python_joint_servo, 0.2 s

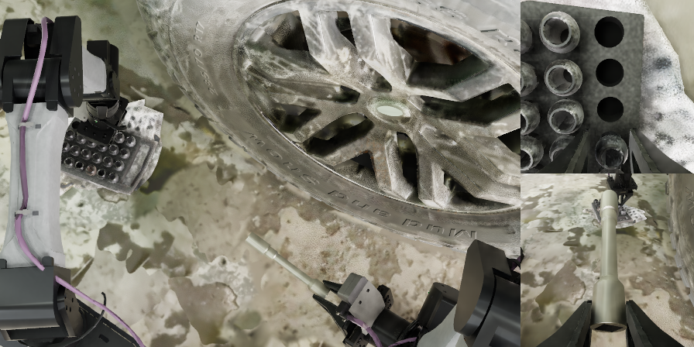R joints 8 151 37 54 -67 -59, 250 -38 220, 6 94 -33, 100 -6 1, 21. L joints 36 173 99 -11 -13 -67, 327 514 41, -6 24 -97, 97 23 0, 25. Camera 68 -33 1138, 30 19 -93, 54 -84 0
right.servo_j([0.144, 2.634, 0.643, 0.944, -1.175, -1.024])
right.gripper.move(0.021)
left.servo_j([0.629, 3.014, 1.729, -0.187, -0.230, -1.164])
left.gripper.move(0.025)

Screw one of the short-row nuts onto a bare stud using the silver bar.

right.gripper.move(0.000)
left.servo_j([0.609, 3.002, 1.707, -0.172, -0.233, -1.191])
